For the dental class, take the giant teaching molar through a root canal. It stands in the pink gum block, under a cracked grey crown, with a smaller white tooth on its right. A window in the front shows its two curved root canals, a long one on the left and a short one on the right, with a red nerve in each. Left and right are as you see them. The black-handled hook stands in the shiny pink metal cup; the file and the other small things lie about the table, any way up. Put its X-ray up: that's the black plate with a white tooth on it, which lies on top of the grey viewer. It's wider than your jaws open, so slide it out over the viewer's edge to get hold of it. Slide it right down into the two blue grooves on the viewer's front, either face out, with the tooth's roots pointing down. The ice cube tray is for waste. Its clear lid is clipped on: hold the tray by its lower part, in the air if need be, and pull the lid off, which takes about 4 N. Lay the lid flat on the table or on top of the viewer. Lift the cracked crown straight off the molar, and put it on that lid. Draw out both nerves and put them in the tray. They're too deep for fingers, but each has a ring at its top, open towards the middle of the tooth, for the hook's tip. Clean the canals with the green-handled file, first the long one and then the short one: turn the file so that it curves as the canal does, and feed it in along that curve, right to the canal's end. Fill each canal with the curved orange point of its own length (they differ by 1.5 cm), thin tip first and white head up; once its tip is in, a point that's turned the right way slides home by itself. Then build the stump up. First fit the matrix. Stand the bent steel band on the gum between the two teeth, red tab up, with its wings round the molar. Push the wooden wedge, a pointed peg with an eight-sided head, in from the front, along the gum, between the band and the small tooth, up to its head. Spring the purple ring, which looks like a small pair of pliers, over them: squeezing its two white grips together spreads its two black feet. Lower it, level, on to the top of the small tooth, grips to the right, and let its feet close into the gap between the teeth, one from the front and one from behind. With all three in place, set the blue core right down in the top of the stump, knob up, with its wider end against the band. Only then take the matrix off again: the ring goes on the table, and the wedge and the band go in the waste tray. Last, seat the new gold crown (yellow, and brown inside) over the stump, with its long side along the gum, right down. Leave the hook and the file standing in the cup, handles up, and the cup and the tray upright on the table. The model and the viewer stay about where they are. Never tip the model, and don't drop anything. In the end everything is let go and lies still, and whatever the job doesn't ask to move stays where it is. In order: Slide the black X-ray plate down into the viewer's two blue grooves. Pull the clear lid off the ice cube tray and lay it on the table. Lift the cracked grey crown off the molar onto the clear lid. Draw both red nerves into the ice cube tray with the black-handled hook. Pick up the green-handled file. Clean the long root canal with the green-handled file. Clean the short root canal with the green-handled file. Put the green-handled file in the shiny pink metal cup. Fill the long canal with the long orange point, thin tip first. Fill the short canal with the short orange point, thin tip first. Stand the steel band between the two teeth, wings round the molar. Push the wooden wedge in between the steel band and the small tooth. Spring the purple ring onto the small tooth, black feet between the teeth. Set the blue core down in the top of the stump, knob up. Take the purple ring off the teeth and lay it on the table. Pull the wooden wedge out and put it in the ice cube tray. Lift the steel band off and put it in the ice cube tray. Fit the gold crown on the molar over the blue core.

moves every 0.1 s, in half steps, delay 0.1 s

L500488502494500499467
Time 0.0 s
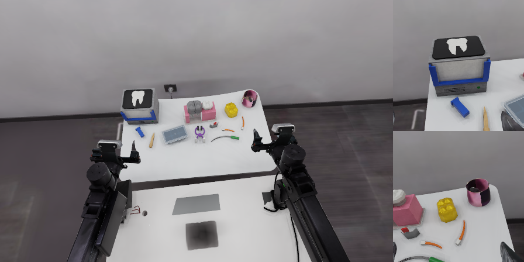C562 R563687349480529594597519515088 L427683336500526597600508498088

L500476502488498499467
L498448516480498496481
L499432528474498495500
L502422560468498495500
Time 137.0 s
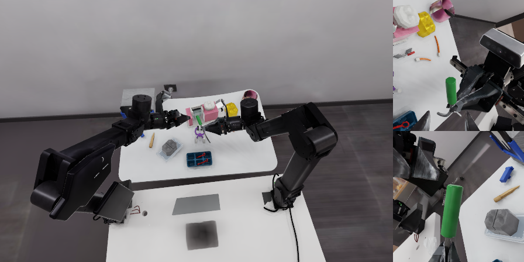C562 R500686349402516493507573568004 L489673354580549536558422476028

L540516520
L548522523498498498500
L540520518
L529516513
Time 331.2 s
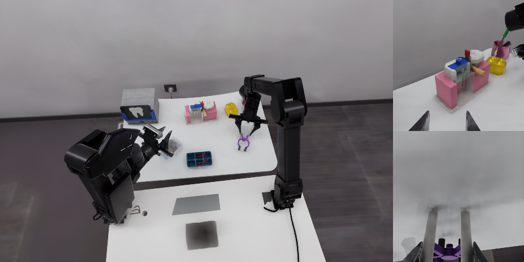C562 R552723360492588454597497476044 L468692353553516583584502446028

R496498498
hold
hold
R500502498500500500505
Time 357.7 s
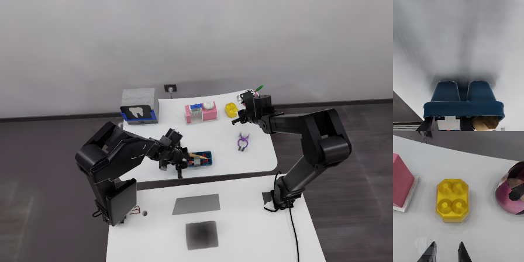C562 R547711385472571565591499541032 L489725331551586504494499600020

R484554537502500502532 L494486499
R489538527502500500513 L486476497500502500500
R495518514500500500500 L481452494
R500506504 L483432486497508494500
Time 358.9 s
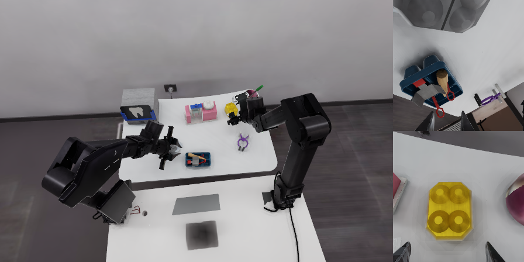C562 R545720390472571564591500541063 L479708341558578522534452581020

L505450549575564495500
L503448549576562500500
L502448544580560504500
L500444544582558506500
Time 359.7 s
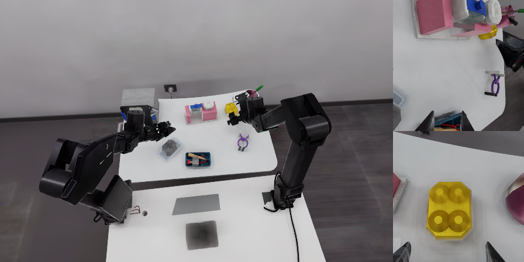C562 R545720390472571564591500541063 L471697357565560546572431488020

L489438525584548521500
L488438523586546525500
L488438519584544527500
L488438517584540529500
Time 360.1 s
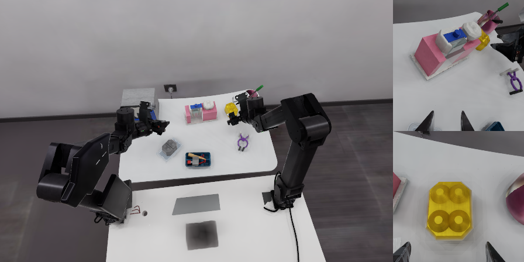C562 R545720390472571564591500541063 L465691362566549557575462446020

L493444511572536525500
L495448508562532522500
L504460502543524514500
L508468499529518507500
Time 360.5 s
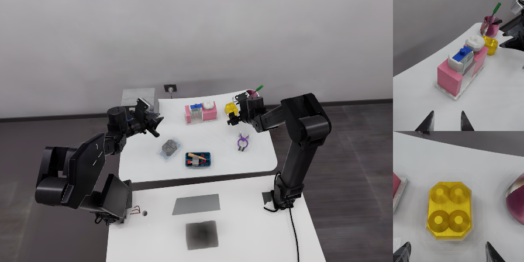C562 R545720390472571564591500541063 L460686365565541564571496430020

L513474495518516500500
L515474493512514497500
L519474494511514495500
L519476492509512495500
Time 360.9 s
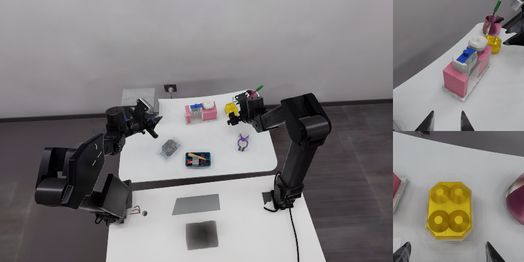C562 R545720390472571564591500541063 L460686365565541564570500429020

L519476494509512495500
L519476494509512495500
L515480495507510495500
L508486497506506497500
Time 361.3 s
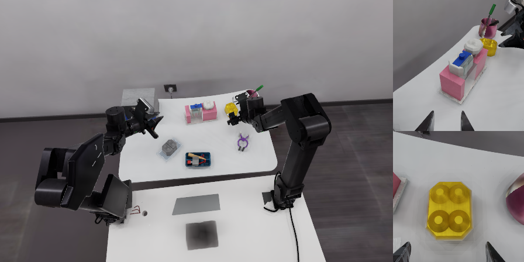C562 R545720390472571564591500541063 L461684365568538563567501426020

L504492498
L502496500
hold
hold
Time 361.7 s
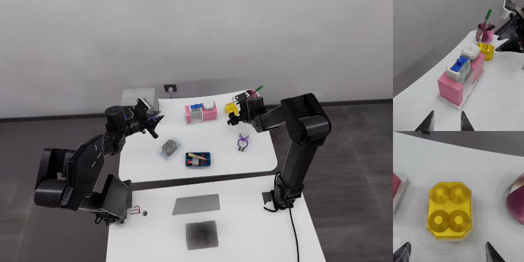C562 R545720390472571564591500541063 L462683365569536562566502425020

hold
R495508512
R490516523502500500500
R485528531
R480534536
R485530533
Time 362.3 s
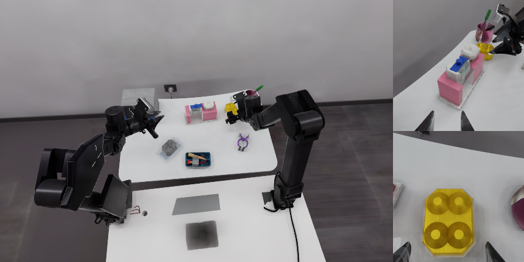C562 R542725395471572564591500541063 L462683365569536562566502425020

R491524525
R496518518
R497514514
R497508508500500500500
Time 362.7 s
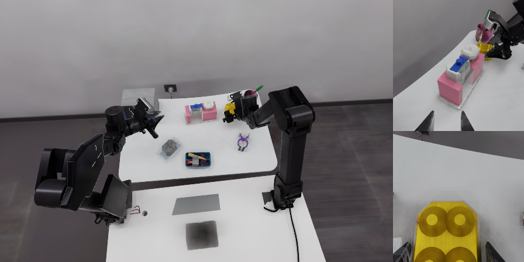C562 R541729398471571564591500541063 L462683365569536562566502425020

R500502504
R500500500500500500460
R500502496498500498460
R502502498498500498460
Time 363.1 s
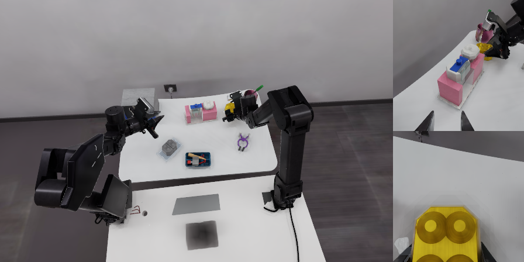C562 R540729399471571564591500541052 L462683365569536562566502425020

R502504496498500498460
R502504496500500498460
R500502496
R502502498
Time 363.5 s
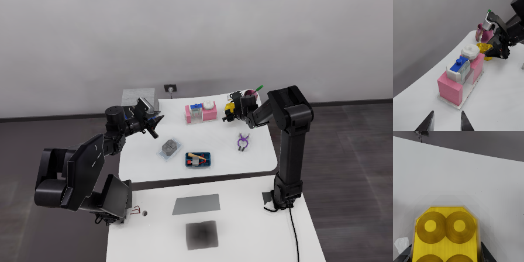C562 R540729399471571564591500541052 L462683365569536562566502425020

hold
hold
R500488496
R501472494496500500490
R500452498
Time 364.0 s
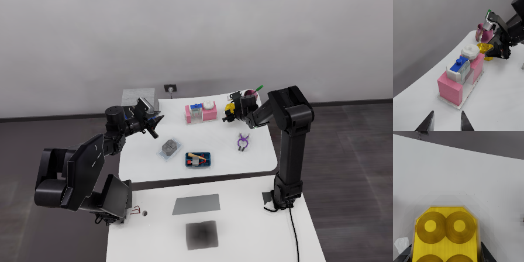C562 R541729397472574562591500541052 L462683365569536562566502425021

R497434508504496502490
R491426513508490501490
R485426513506482499490
R467418505502468496490
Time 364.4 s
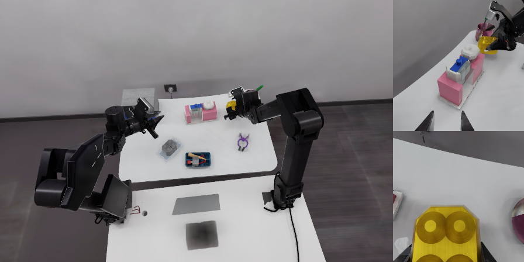C562 R541719397471575560589499545052 L462683365569536562566502425021

R454406501501458494490
R430398493497446490490
R411398485493440485490
R394404477492430483490
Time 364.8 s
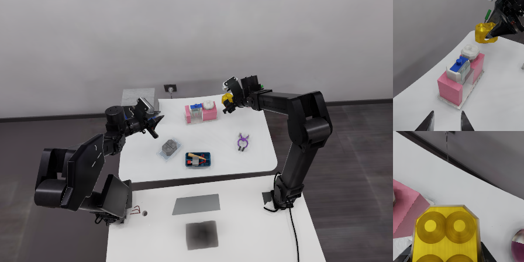C562 R530702397461580547572495569052 L462683365569536562566502425021

R388412473490424483490
R388444473488420481490
R391472469486416478490
R401506470486420478490
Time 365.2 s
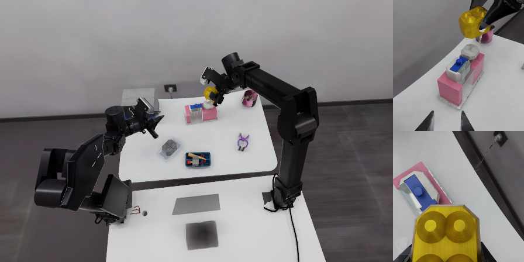C562 R509690395456588520531494595052 L462683365569536562566502425021

R410522471488424481490
R428534477489438485490
R444534478491452489490
R461520490494470497490
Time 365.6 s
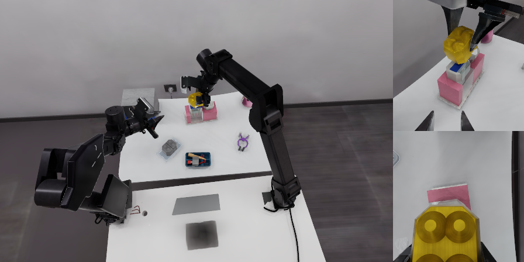C562 R495697392465594497490500600052 L462683365569536562566502425021

R472510501500482502490
R483498504502492504490
R488492503501496506490
R490490499
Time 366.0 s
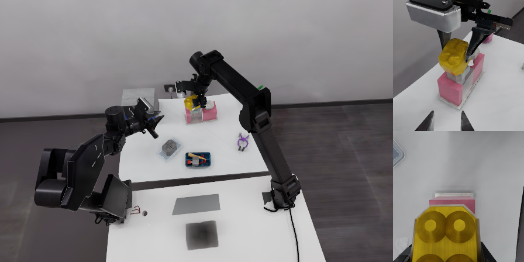C562 R492700392467594494483500599052 L462683365569536562566502425021

R492490501
R492490501
R492490501
R492490501
R494492501
